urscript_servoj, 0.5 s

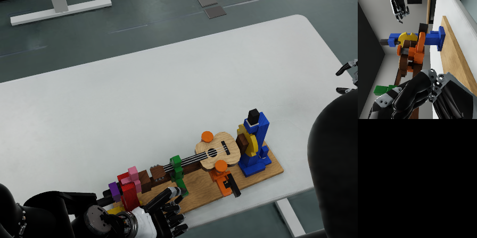R joints 15 -73 39 96 -42 -27 20, 440 -320 205, 43 90 -8, 89 -41 21, 33, tips -46 122 179, -51 177 197, -52 124 145, -72 130 134, -91 136 124. L joints -85 32 45 -104 -69 -10 -3, 324 70 88, 62 -78 7, 4 -6 -100, 14, tips 52 117 185, 55 168 195, 55 125 144, 76 130 135, 96 133 126. Camera -14 172 858, 56 -15 -82, -26 -97 0
servoj([0.2593, -1.2730, 0.6764, 1.6713, -0.7369, -0.4671, 0.3460]) # right
rq_move(164) # right
set_thumb([-0.046, 0.122, 0.179]) # right
set_index([-0.051, 0.177, 0.197]) # right
set_middle([-0.052, 0.124, 0.145]) # right
set_ring([-0.072, 0.130, 0.134]) # right
set_little([-0.091, 0.136, 0.124]) # right
servoj([-1.4888, 0.5651, 0.7804, -1.8097, -1.2130, -0.1795, -0.0493]) # left
rq_move(217) # left
set_thumb([0.052, 0.117, 0.185]) # left
set_index([0.055, 0.168, 0.195]) # left
set_middle([0.055, 0.125, 0.144]) # left
set_ring([0.076, 0.130, 0.135]) # left
set_little([0.096, 0.133, 0.126]) # left

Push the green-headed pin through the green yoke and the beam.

servoj([0.2550, -1.2712, 0.6772, 1.6783, -0.7282, -0.4779, 0.3436]) # right
rq_move(144) # right
servoj([-1.4912, 0.5642, 0.7786, -1.8026, -1.2159, -0.1803, -0.0401]) # left
rq_move(140) # left
set_thumb([0.052, 0.110, 0.185]) # left
set_index([0.055, 0.179, 0.196]) # left
